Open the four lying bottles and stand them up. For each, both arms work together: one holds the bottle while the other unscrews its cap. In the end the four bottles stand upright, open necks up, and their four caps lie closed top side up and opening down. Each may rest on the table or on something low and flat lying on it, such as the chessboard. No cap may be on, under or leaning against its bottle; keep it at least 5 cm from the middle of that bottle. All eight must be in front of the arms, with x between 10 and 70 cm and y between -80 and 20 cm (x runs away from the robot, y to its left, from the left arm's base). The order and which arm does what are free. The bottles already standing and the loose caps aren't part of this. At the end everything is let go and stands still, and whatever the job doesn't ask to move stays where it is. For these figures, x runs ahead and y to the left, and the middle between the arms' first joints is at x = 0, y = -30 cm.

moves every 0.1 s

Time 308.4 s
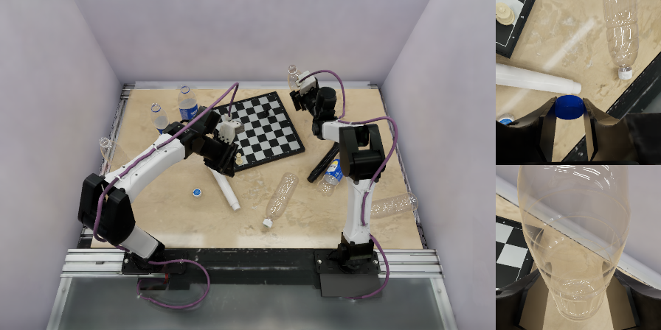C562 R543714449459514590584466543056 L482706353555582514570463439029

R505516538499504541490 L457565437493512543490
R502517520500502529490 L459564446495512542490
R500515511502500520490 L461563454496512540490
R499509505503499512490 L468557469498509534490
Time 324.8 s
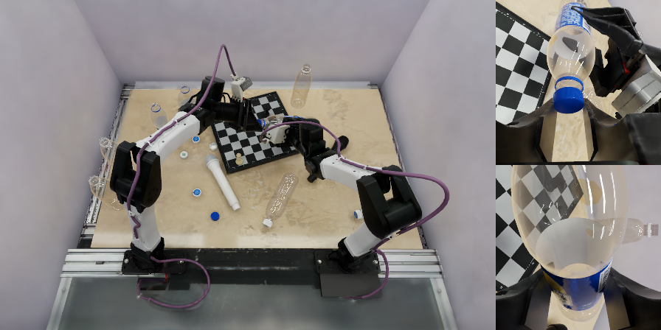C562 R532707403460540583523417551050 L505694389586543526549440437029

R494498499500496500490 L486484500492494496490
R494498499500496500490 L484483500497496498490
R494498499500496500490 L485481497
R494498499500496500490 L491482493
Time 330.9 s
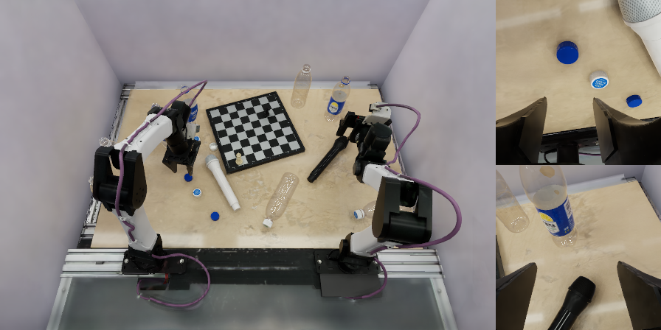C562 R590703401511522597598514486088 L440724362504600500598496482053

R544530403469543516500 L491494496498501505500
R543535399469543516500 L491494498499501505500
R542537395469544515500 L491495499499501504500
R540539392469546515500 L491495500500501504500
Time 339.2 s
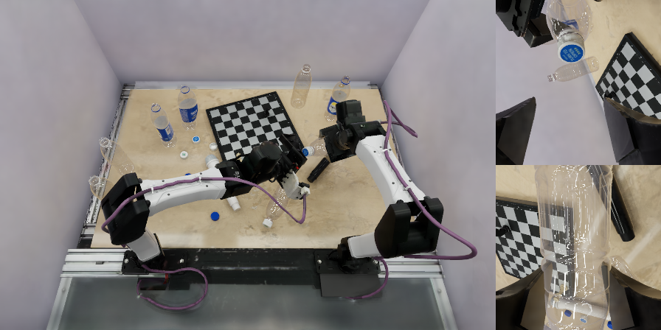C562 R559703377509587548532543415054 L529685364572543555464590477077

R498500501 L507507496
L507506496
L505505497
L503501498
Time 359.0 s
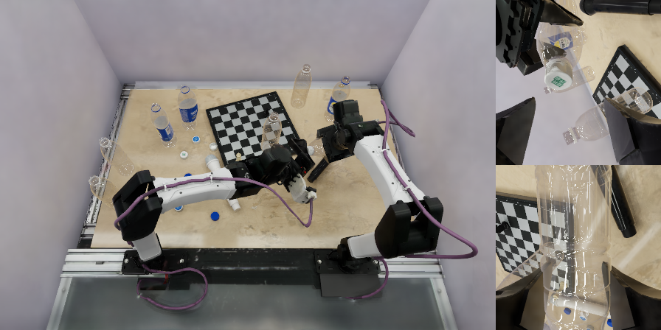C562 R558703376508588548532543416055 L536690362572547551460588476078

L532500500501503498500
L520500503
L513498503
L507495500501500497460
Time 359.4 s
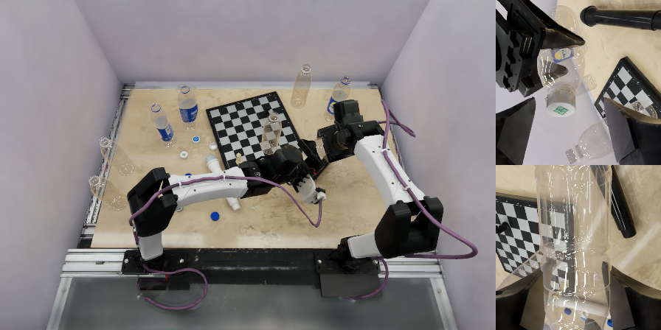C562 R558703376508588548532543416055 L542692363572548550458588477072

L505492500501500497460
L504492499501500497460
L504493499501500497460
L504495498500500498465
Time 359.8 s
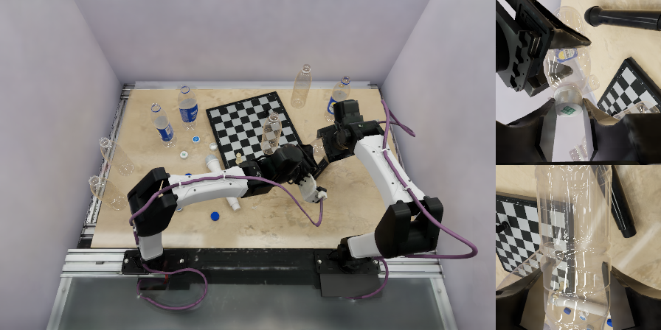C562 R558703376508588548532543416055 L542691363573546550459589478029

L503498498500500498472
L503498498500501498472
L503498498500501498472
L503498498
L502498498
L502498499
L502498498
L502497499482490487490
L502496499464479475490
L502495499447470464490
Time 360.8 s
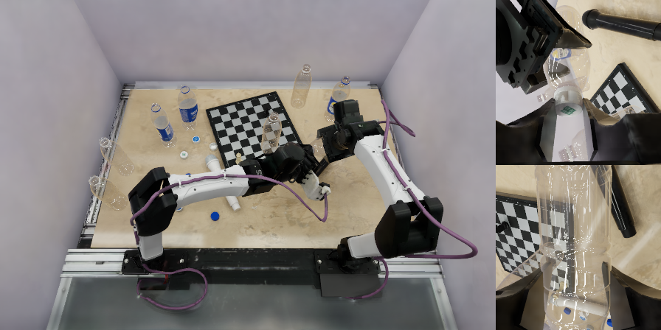C562 R558703376508588548532543416055 L542690363573547550466588467029

L502495499439464458490
L502495497435462455490
L502495497432462453490
L501496497432461453490
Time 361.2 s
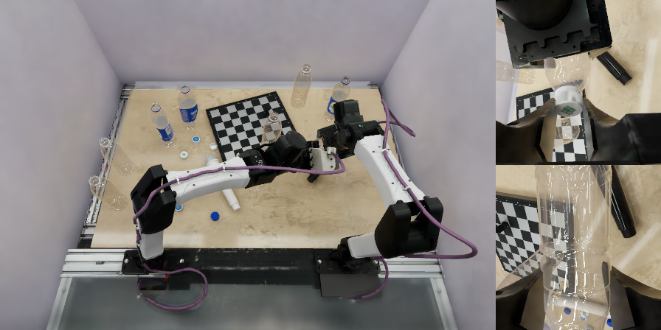C562 R558703376508588548532543416055 L543690363573546550523553418029

L501496497431461453490
L501496497431461453490
L501497497430461453490
R498500499 L497495494448471465490
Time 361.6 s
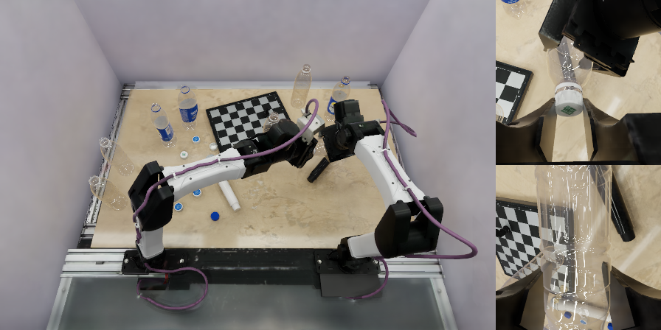C562 R559703377510587548532543415055 L543689363574546550562483424029

R495500498 L494493491467482477490
R495501498 L489491487482491487490
R496501498 L484488484491496493490
R497500498 L482488484495498495490
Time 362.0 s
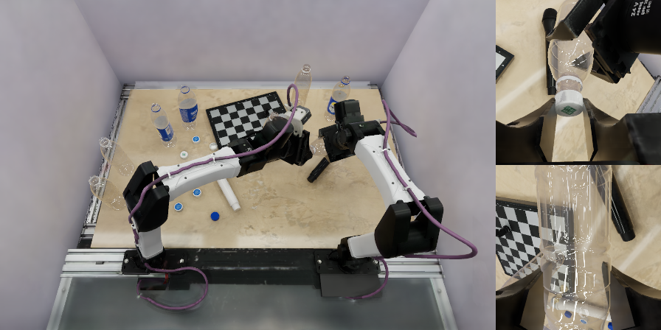C562 R559703377510587548532543415055 L541688362573546550567461437029

R497500499 L483488485497499496490
R496500498 L488489489498499496490
R496500498 L492491492499500497490
R496500498 L495493494
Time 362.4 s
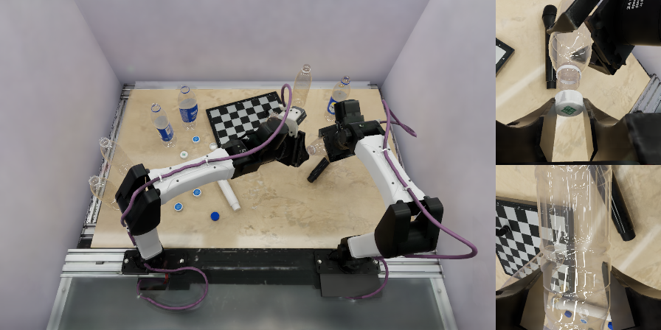C562 R559703377510587548532543415055 L538686360574546550567459438029

R497500499 L495495495
R497500499 L496494495
R498500499 L496493495500500497490
R498500499 L496493495500500497490
R498500499 L496493495500500497490
R498500499 L496493496500500497490
R498500499 L496493496500500497490
L496493496500500497490
L497493495500500497490
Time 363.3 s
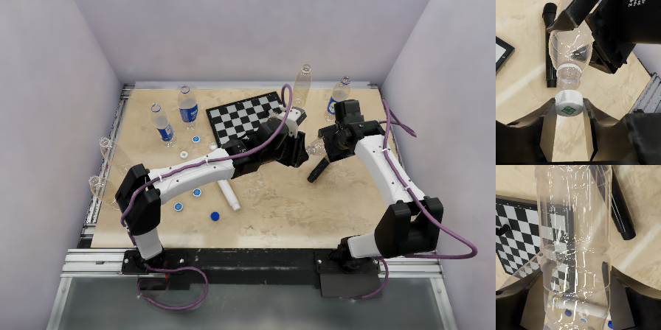C562 R559703377509587548532543415055 L538687360573547549567460438029

L497493495500500497490
L497493496500500497490
L497493497500500497490
L497494497500500497490
L497494497500500497490
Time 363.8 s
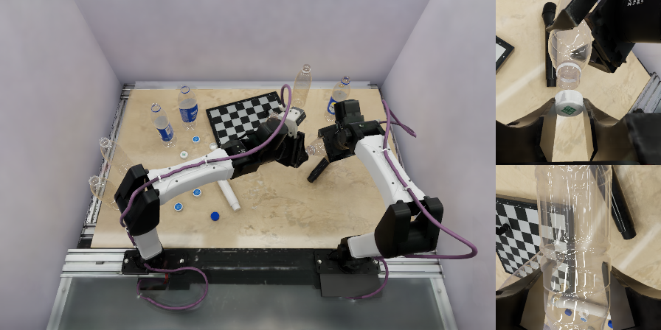C562 R559703377508587548532543415055 L538687359573547549567459438029

L498494497500500497490
L498493497500500497490
L498493497500500497490
L498493497501500497490
L498493497501500497490
L498493497501500497490
L498492498501499497490
L498492498501499497490
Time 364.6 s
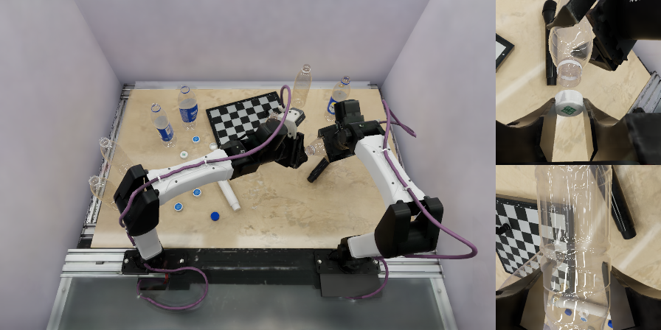C562 R558703377508587548532543415055 L537687359573547549567459438029

L499492499501499497490
L499493500501500497490
L500495500
L500495500
L500494499
L500494499
R503503496498501503490 L496496495499500500490
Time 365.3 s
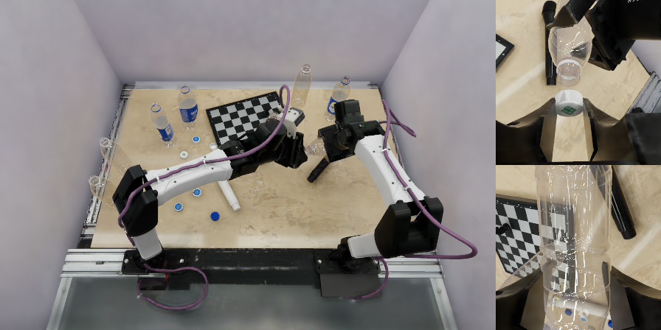C562 R558703377508588548532543415055 L537687359573547549567459438029

R507506493495501506490 L492498492498500502490
R512511482489501515490 L480508481493501511490
R517516472483501523490 L470518472489502518490
R513517455477499533490 L459535461484503527490
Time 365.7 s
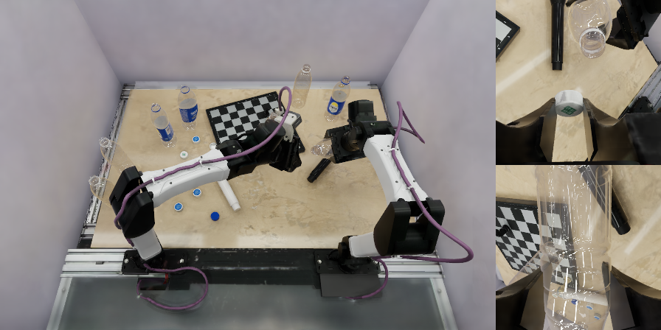C562 R564704374498591541521540411055 L531691355568558545571462441029

R504517441474497541490 L455546453481504533490
R489514431472496548490 L454555448479505536490
R478509426472496552490 L453562447478506539490
R471505431474497553490 L454572450477506541490
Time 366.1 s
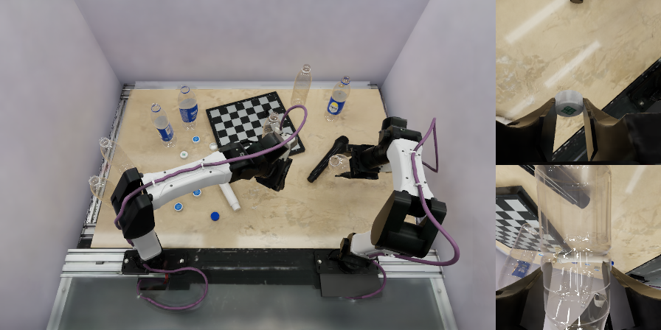C562 R568708357463591519504522403055 L519705341547584528578475443029

R469501437476499553490 L455581453476505543490
R472502452481500546490 L458578458478505540490
R476504464486501539490 L463570463481504536490
R481508478492501528490 L473555473486503527490
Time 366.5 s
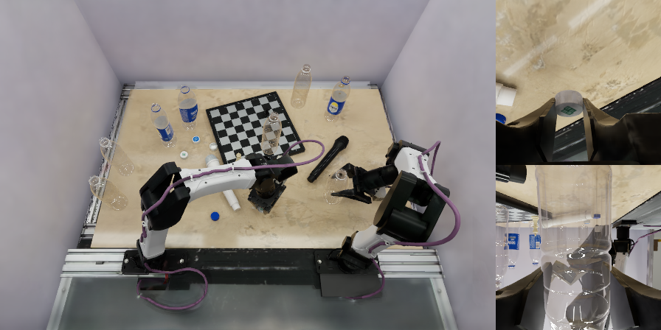C562 R562713344432573503497502400055 L508730329512599506582494443029

R486512487496501519490 L481545480490502520490
R490511493499501513490 L489533488494502512490
R494511497500501509490 L494525492496501506490
R495507499500501507490 L496518494498501504490
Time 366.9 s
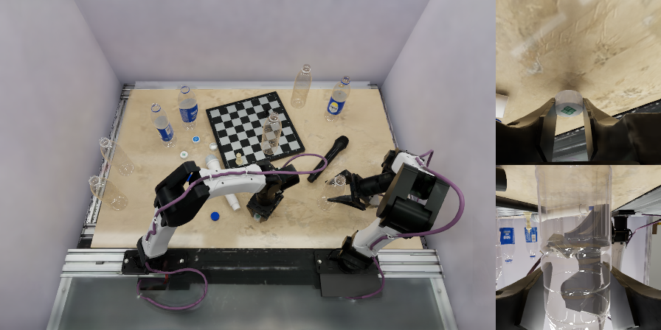C562 R561717341426567501498500400055 L506738327502600501582499443029

R496504498499502506490 L496517494498501503490
R495500497499502506535 L493516493498501504526
R495499496498502506535 L492515493497501505526
R495499496498501506531 L492513493497501505523
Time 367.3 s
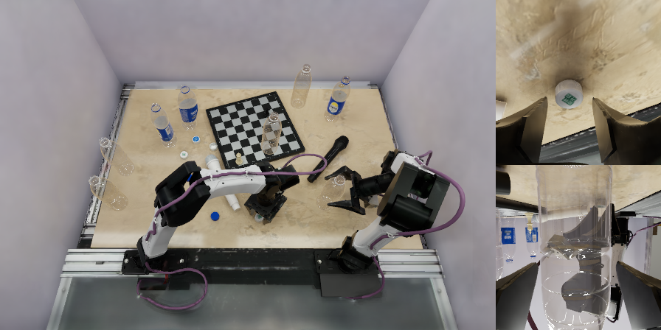C562 R561718342426567502498501400087 L506740327503600501582498443052

R495498496498501506500 L492512493497501505500
R495498495497501506500 L492511493497501505500
R495498495497502506500 L492511493498501505500
R495498495497502506500 L492511493498501505500
R497497495497502506500 L492507493498501505500
R499496495497502506500 L492503493497501505500
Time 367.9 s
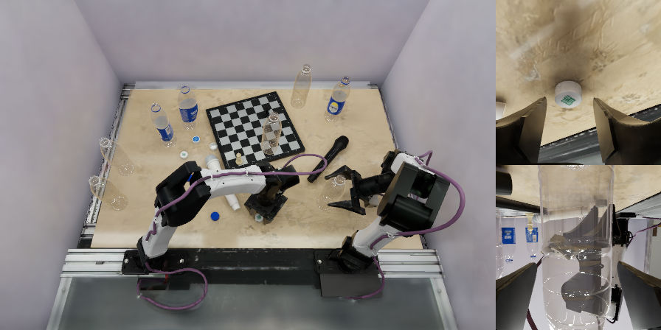C562 R561718342426567503498502400088 L506740327504600501582498443053

R508494494497502506500 L492490493497501505500
R516492494496501506500 L493477493497501505500
R526486493496500506500 L494462494498501505500
R533481492496499505500 L495450495498501504500
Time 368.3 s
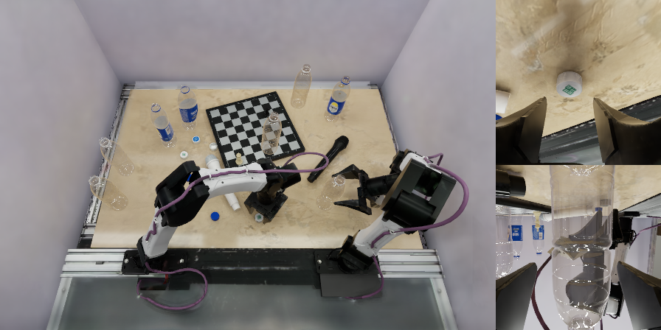C562 R568717344425566507494503400088 L506735327502600500582499443053

R529478488496498505500 L494452494498501503500
R522477485495497506500 L491457492498501503500
R509480484494496507500 L488472491498501504500
R502483485494496508500 L489483491498501505500
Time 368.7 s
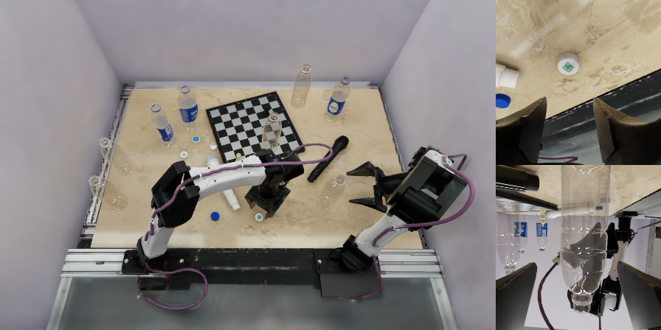C562 R577713343426567507495505400088 L507725327502600501582499443053

R497487487494497507500 L491490492498501504500
R495490489494498507500 L494491493499501503500
R495491491494499506500 L496492494
R496492492495499506500 L497492495
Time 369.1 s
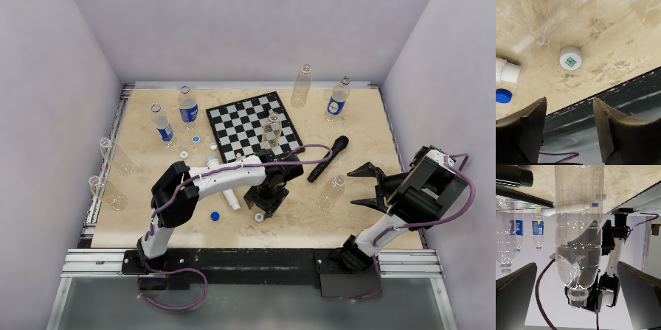C562 R577712342425566505496504400088 L506725327500600500582500442053

R496493493495499506500 L497492495
R496493493495500506500 L497492495
R496493494495500506500 L497492495
R496493493495500506500 L497492495
R496493493495500506500 L497492495
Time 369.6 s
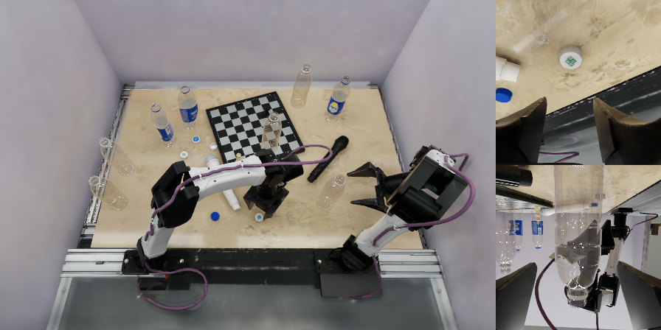C562 R577712342425566505497504400088 L505725326500600499582500442053

R496493493495500506500 L498492495
R496493494495500506500 L499493497
R496493493495500506500 L499495498
R497494494496500505500 L500497500
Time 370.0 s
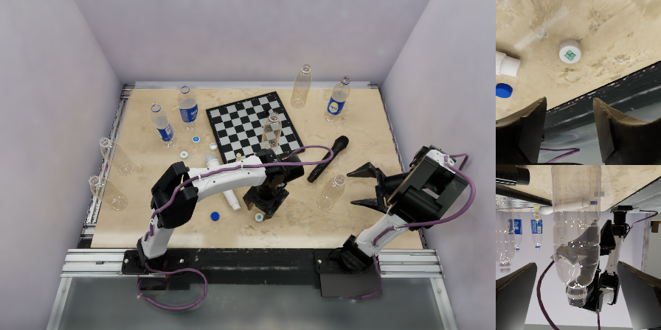C562 R577711342424565504497502400088 L505723325499600499581500442053

R497494495496500505500 L500498500
R497495496497500504500
R497495496497500504500
R497495496497500504500
R497495496497500504500
R497495496497500504500
R497495496497500504500
R497495496497500504500
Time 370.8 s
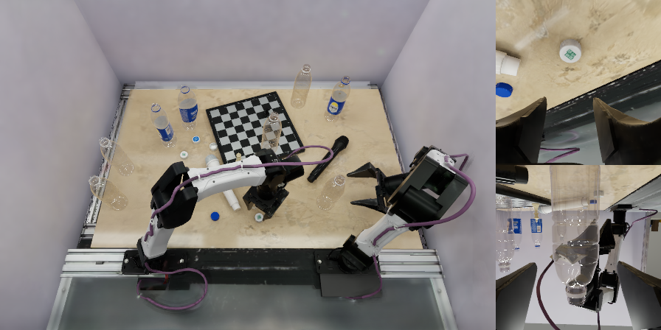C562 R576711341424565504497502400088 L505723325499600499581500442053

R498496496497500504500
R499497497498500503500
R499498499
hold
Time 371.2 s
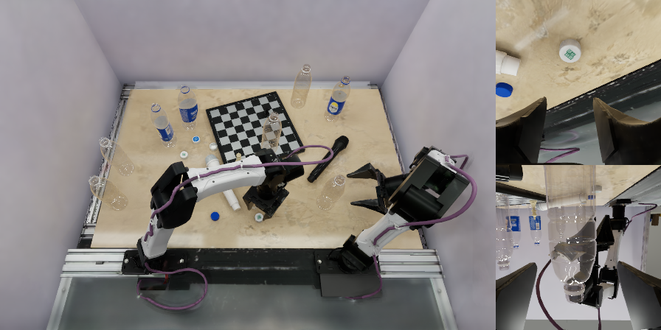C562 R576710340422563502497500400088 L505723325499600499581500442053

hold
hold
hold
hold
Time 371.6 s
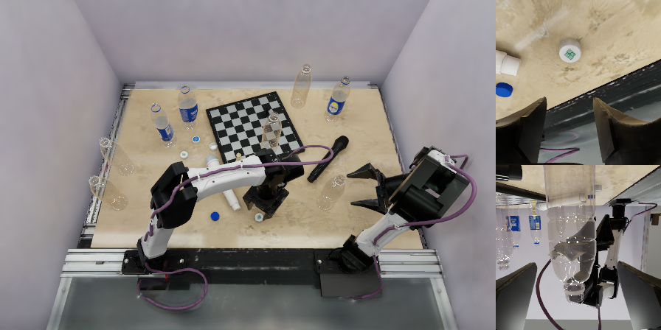C562 R576710340422563502497499400088 L505723325499600499581500442053

hold
hold
hold
hold
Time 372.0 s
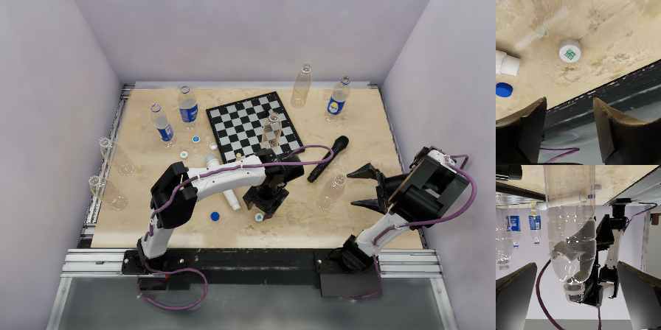C562 R576710340422562502497499400088 L505723325499600499581500442053

hold
hold
hold
hold
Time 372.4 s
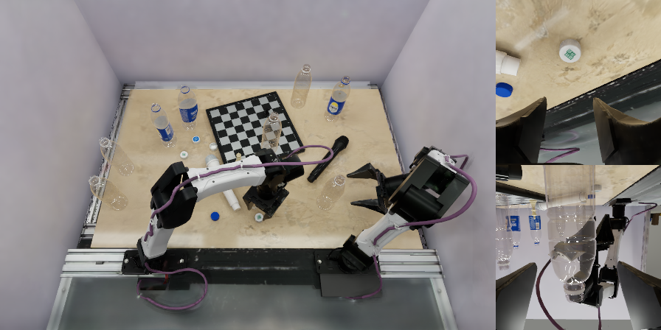C562 R576710340422562502497499400088 L505723325499600499581500442053

done
